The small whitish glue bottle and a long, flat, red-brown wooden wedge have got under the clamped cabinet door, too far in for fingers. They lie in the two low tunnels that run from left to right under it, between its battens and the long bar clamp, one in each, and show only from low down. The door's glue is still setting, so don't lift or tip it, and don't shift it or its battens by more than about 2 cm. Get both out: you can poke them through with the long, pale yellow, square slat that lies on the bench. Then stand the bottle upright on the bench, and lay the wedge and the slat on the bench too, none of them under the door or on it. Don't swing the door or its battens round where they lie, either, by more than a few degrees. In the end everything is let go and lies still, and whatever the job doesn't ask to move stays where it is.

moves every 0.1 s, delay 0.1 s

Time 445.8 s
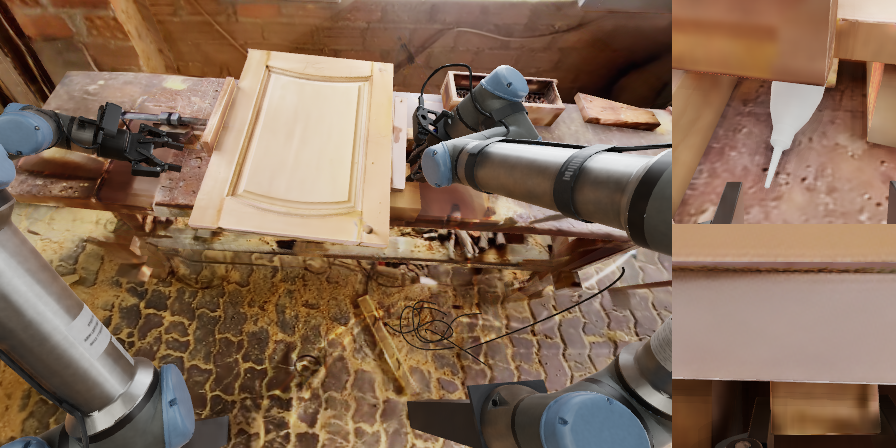C563 R551680378462593503507500600043 L410676383588547509511500401062

R498500501
hold
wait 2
R505500500 L505502501500499499491
R511500499 L510504502500499498491
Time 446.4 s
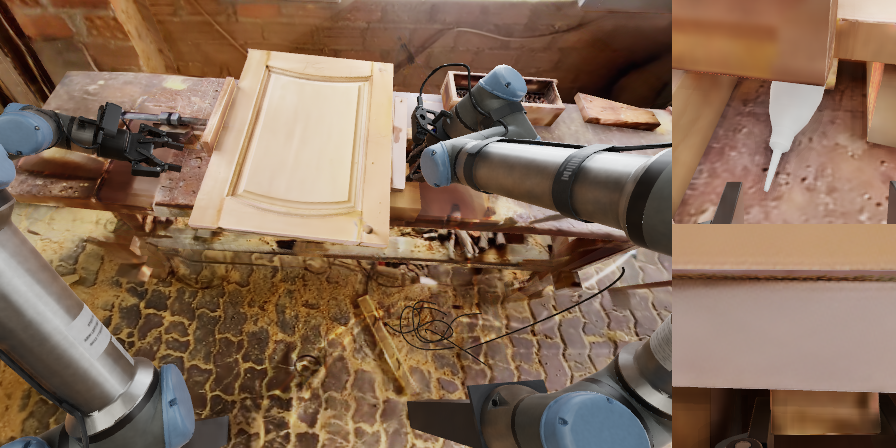C563 R550680378462593503507500600043 L410676383588547510511500401062

R516500498 L515506502500499497491
R516500497 L515507502500500497500
R516499497 L515507502500499497500
R516499497 L514507502501499497500
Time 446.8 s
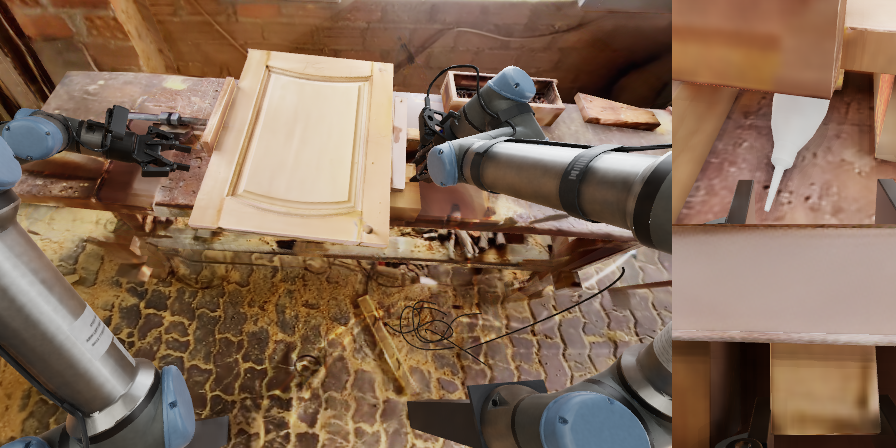C563 R556680378463593503507500600043 L415678384589544511512500401052

R516499497 L515507502500499497500
R516500498 L515507502500500497500
R516499498 L515507502500500497500
R516499497 L514507501500499497500
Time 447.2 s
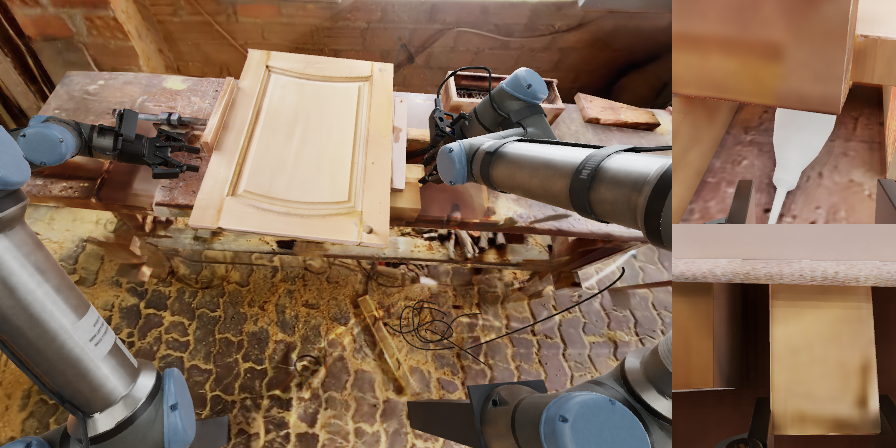C563 R562680377463593503507500600043 L420680385591540512513500401052

R516499497 L514507501500499497500
R516500497 L515507501
R516500497 L515507502500500498500
R516500497 L515507502500500498500
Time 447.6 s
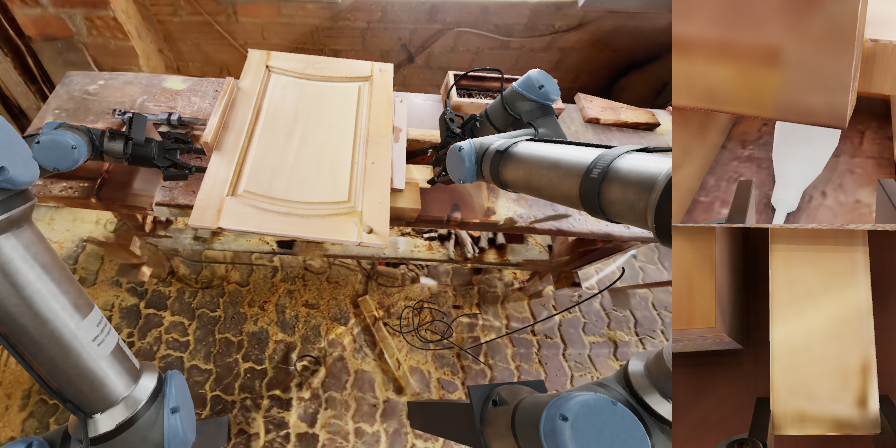C563 R567680376462593503507500600043 L425682386592538513514500401052

R516500497 L515507502
R516500498 L515507502500500498500
R516500497 L515507502
R516500498 L514507502
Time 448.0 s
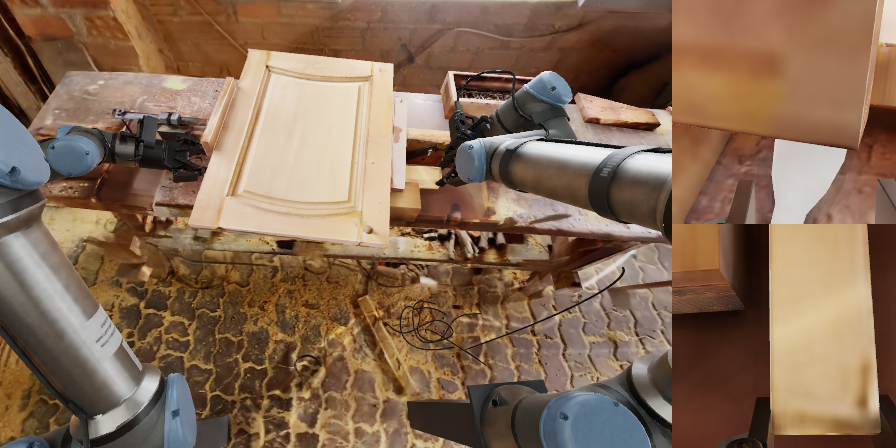C563 R573680376463593503507500600043 L430684387592536513514500401052

R516500497 L514507501
R516500498 L513507501
R516500497 L511506501
R516501497 L509505501
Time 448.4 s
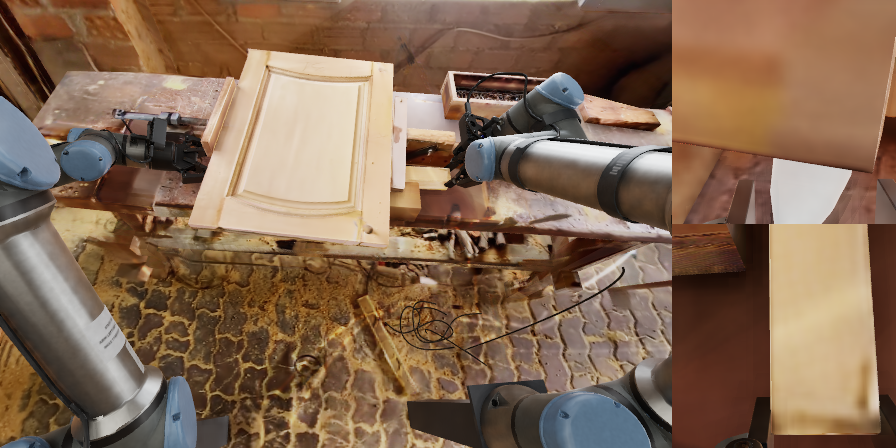C563 R578680375463593503507500600043 L434685387592536513514500401052

R516501497 L509504500
R516501498 L509504500
R516501498 L506504500
R516501498 L503503500
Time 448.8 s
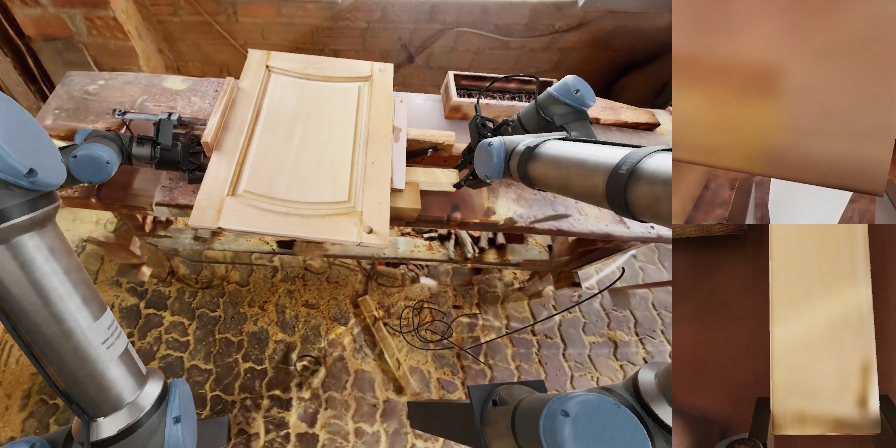C563 R584681374462593503507500600043 L437686387592536513514500401052

R515501498 L501502499500500500460
R515501498 L501501500500500500460
R516501498 L501501500500500500460
R516501498 L501501500500500500463
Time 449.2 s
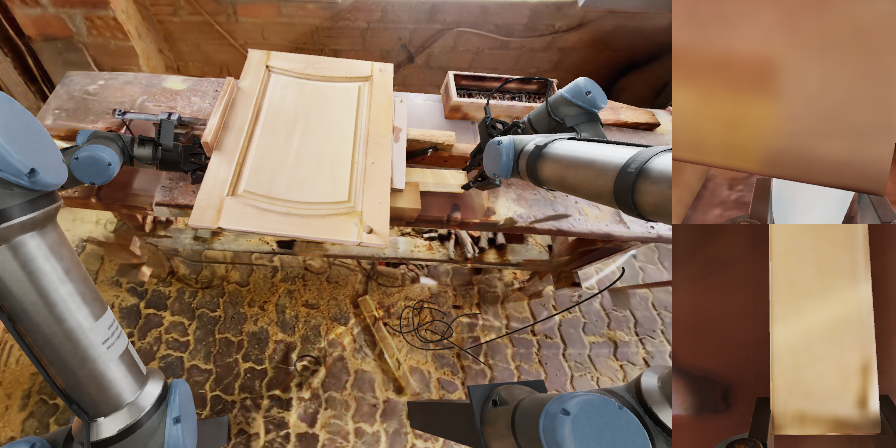C563 R589681374462593503507500600043 L437687387592536513514500401033

R516501499 L500501500500500500468
R515501499 L500501500500500500468
R516501499 L495499499500500500468
R516501498 L490497498
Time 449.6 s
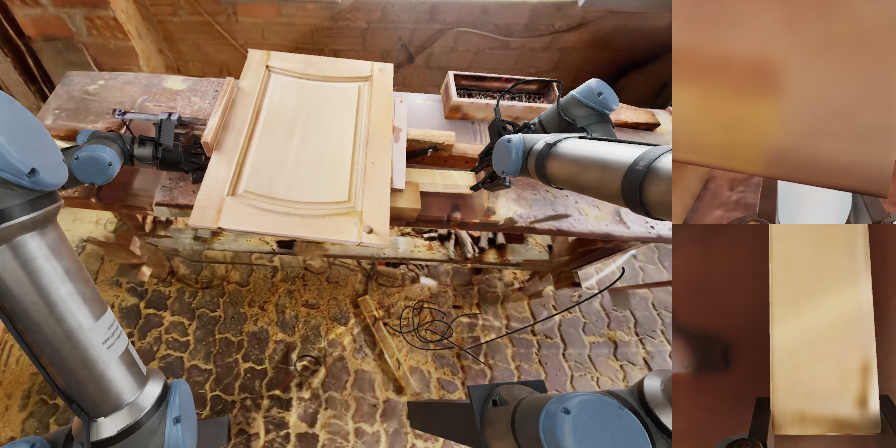C563 R595682373462593503507500600043 L437687387593536513514500401032

R516501498 L485495497
R515501498 L485493498
R515501499 L485494499
R516501499 L485495499
